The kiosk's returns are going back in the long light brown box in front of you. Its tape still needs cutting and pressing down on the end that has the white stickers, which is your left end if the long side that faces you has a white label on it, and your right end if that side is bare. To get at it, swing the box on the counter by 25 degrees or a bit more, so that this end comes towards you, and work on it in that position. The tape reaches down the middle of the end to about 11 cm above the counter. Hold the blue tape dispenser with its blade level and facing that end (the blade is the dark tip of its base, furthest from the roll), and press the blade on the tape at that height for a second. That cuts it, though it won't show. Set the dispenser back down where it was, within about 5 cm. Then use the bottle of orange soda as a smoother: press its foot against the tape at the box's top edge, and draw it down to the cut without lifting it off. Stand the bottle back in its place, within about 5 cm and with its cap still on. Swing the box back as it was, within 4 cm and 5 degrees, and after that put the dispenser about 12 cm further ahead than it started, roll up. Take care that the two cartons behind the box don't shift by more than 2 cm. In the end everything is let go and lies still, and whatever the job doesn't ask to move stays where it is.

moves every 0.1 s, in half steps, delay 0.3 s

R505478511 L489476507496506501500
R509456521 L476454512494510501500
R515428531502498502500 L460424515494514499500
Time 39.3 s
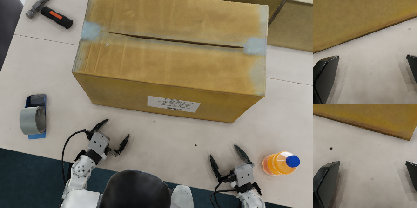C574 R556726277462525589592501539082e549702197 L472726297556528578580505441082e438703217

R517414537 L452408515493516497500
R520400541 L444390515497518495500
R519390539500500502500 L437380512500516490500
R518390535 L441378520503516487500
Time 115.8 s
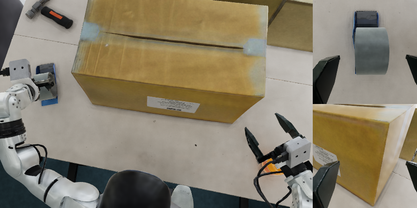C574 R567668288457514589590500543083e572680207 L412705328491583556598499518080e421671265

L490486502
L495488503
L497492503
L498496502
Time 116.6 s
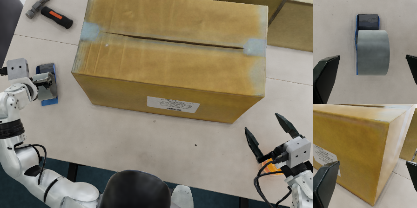C574 R567668288457514589590500543083e572680207 L411703328490581557598499519080e421671265

hold
hold
hold
hold
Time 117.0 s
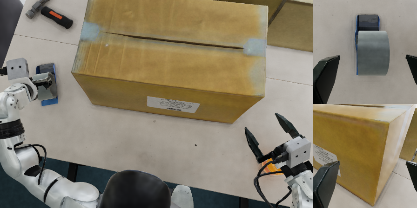C574 R567668288457514589590500543083e572680207 L411703328490581557598499519080e421671265

hold
hold
hold
hold
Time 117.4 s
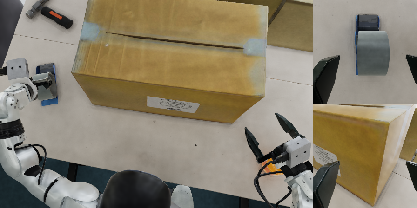C574 R567668288457514589590500543083e572680207 L411703328490581557598499519080e421671265

hold
hold
hold
hold
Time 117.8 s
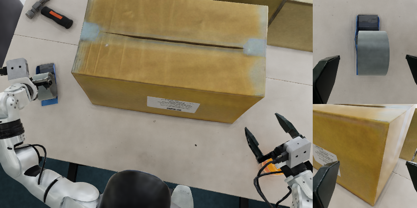C574 R567668288457514589590500543083e572680207 L411703328490581557598499519080e421671265

done
